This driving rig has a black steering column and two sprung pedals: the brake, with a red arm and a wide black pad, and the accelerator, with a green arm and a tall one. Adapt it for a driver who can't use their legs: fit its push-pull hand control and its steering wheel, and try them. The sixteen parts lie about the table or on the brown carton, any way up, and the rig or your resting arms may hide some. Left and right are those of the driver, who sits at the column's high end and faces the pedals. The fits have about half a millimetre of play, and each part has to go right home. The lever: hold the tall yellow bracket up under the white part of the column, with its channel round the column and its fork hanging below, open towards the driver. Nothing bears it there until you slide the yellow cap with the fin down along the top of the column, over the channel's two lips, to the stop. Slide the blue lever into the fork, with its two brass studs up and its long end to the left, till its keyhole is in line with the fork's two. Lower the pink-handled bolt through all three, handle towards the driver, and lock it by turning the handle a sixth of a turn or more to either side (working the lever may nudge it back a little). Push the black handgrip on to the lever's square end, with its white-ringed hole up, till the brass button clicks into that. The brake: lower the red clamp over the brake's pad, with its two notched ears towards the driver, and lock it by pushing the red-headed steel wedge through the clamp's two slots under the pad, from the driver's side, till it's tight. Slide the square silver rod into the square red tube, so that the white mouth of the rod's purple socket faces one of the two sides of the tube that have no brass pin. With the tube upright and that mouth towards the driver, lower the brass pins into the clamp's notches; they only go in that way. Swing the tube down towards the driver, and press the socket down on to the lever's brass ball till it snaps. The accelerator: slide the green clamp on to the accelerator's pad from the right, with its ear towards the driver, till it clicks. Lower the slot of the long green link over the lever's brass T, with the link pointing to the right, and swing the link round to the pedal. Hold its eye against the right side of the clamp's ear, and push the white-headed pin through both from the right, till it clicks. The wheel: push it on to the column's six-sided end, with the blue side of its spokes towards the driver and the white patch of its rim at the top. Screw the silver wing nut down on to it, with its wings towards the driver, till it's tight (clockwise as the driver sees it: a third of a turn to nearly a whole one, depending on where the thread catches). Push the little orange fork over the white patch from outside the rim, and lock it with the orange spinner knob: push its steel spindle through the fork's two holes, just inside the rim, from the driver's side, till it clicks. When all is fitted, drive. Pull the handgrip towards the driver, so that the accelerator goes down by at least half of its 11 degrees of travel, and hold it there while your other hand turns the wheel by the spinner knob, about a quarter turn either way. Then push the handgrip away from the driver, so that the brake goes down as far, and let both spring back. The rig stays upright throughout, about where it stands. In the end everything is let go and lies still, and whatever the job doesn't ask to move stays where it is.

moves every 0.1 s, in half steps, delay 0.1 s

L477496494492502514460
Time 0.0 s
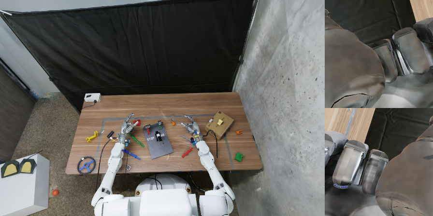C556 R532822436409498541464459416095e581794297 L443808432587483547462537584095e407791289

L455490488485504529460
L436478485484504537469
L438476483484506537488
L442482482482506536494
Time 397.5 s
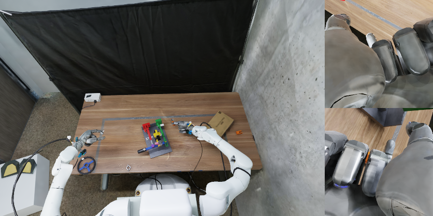C556 R513823431403521509477414454028e601758327 L393782384576561522448537577036e374745249

L450506460491486516500
L441506454489482518500
L466502472494490511500e508504476
L468512471494490511500e508506478
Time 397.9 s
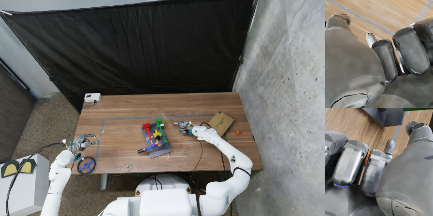C556 R513823431403521509477414454028e601758327 L384783377567570525437535569036e375744243

L457524465493486516500
L448528459491482518500
L452538460491484518500
L457546463491484518500
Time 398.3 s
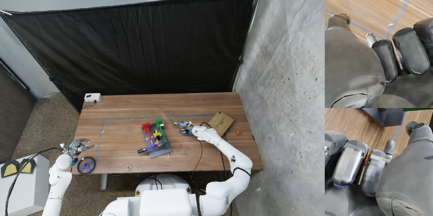C556 R513823431403521509477414454028e601758327 L375787371556578528427531561036e377744239

L459554463491482516500
L475540472494488509500
L477544472494490509500
L466550470492486514500
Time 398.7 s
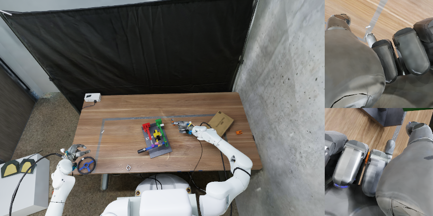C556 R513823431403521509477414454028e601758327 L367795365545584530418526552036e378744235

L463560464491484516500
L479544475494490509500
L482546477494490509500
L473556474494486513500
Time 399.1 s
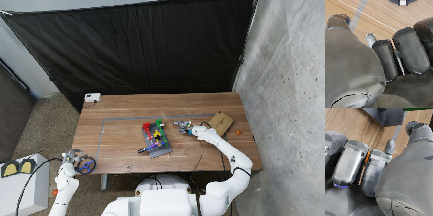C556 R513823431403521509477414454028e601758327 L360803360534589530412520543036e379744233

L472568469492484514500
L485550476493490507500
L484548481496490509500
L472554481496488513500
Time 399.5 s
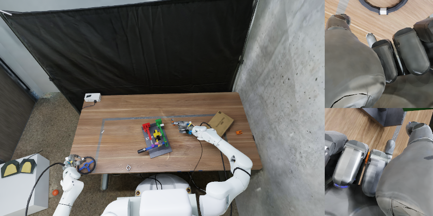C556 R513823431403521509477414454028e601758327 L355813356524593529407513534036e380746233

L475564474494486511500
L482548479495490507500
L485540486497492507500
L481536487498492509500
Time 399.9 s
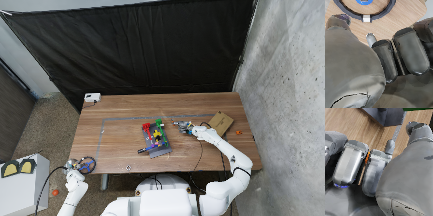C556 R513823431403521509477414454028e601758327 L350822352515595528404507526036e381750234

L485536484495492507500
L488530488497494505500
L490522492499494504500
L491518494499496504500
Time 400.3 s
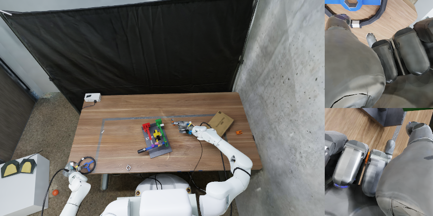C556 R513823431403521509477414454029e601758327 L347828350509596527402503521036e381753235

L493518493498496502500
L493516493498496502500
L493516493
L493516493499496504500
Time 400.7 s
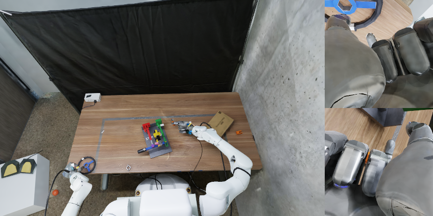C556 R513823431403521509477414454029e601758327 L346831349506596527402501519036e382755236

L493510495
L500506498
hold
hold
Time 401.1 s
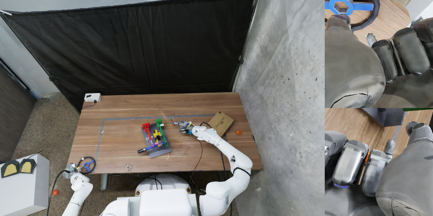C556 R513823431403521509477414454029e601758327 L345832348504596527402500517036e382756237

hold
L481518516500500500495
L461534532500500500495
L470524526
L474524527
L473528531
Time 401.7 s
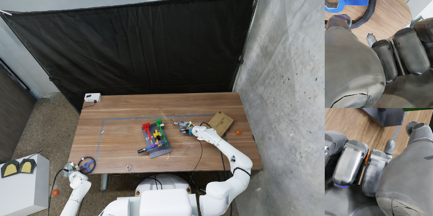C556 R513823431403521509477414454029e601758327 L339837352504596527401499517034e381757241

L471526528
L482524522
L491526518
L497526515
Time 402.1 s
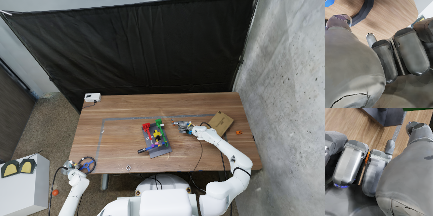C556 R513823431403521509477414454029e601758327 L334842356504596526401499517034e380759246

L496520513
L498514511
L499512508
L501512508
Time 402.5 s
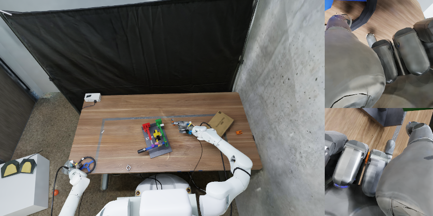C556 R513823431403521509477414454029e601758327 L334846358504596526401500517034e380761249

L501514508
L503514506
L503510506
L501506504
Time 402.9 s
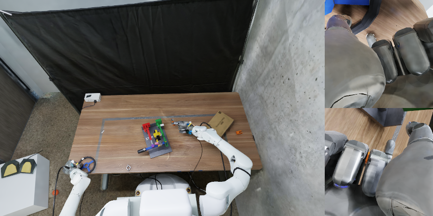C556 R513823431403521509477414454029e601758327 L334849359504596526401500517034e380762250

hold
hold
hold
hold
L502500500500500498468
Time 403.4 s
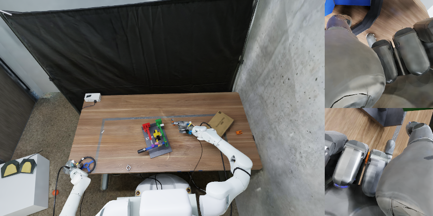C556 R513823431403521509477414454029e601758327 L334849359504596527401500517034e380763251

L502500500500500498468
L500500500500500500493
L498498500500500500493
L500498500500500500493
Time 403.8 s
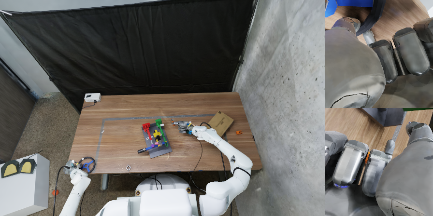C556 R513823431403521509477414454029e601758327 L334849359505596526402500517010e380762250

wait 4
R471470485508486501500 L500468500
R443440468518474501500 L500438498
R426420461522466500500 L508404488503508508493
R428420462522466500500 L518390474507514515493
R428420462520466500500 L535392469510520519493
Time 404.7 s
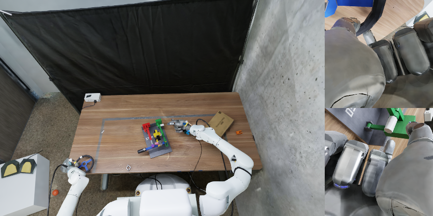C556 R502813424402521494486420441029e601756328 L335835359503596528402497521010e379757246

R430422462520468500500 L550400471510520519493
R428420462523466502500 L567408488511520518493
R424420461523466502500 L576412504515520518493
R424420463522466500500 L585424521517518513493
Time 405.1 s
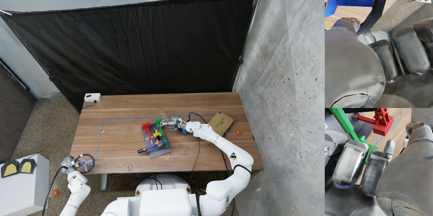C556 R488798417406523474502430429029e600752331 L345815356494593537407481533010e381749233

R424420463522466500500 L591432532516516511493
R426418463523466502500 L595434542516516511493
R426420463523466502500 L597438543518516509493
R455448478513480502500 L584446539518514507493
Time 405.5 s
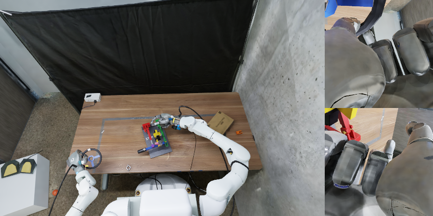C556 R473784409414528457520441422029e596749336 L362800363491587548413469539010e382748231

R485478497504494501500 L571456532516512507493
R503500504 L562460527513510506493
L544474518509506502493
L543474523511506504493
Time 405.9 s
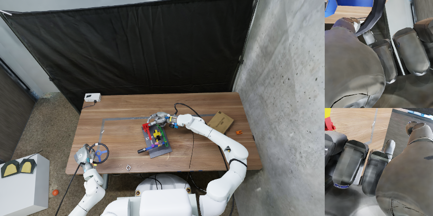C556 R469779407417529453525444421029e594747339 L375792369491582557418461542010e381750234

L550468527513506506493
L563464533513508506493
L547474524509506502493
L546476528511506502493
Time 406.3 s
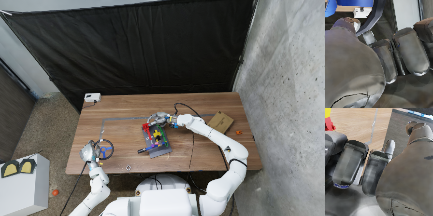C556 R469779407417529453525444421029e594747339 L384786373490577563421455542010e380753240

L551474533513506504493
L564470541513506504493
L548478530509504502493
L550474531511506502493
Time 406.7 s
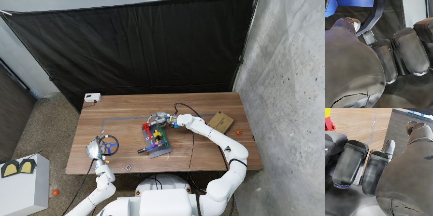C556 R469779407417529453525444421029e594747339 L393781379490572569423450541010e379758249

L555472535513506504493
L566470541513508504493
L548476530510506500493
L546476530511504502493e523548526
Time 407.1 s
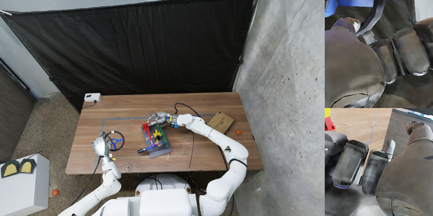C556 R469779407417529453525444421029e594747339 L403777385491566574426446540010e379763258

L551474535511502504493e555594524
L568486540508502501493
L563494533506502499493e572596538
L574488539510504498493e567582553
